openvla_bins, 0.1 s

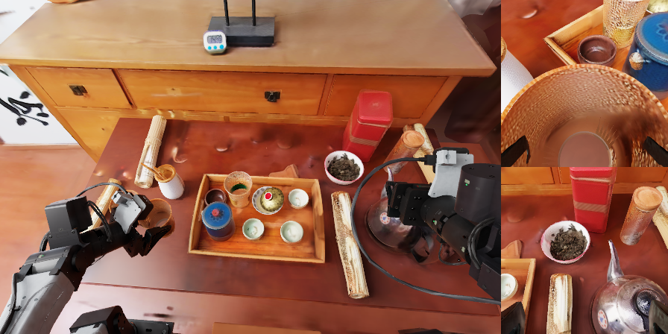R 311 39 502, 7 -34 94, 100 4 -6, 79. L -230 127 636, 58 -18 80, 72 57 -39, 72. Camera 698, -3 -56 -83

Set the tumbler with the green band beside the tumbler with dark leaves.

128 128 128 128 128 128 208 128 132 132 128 129 128 175
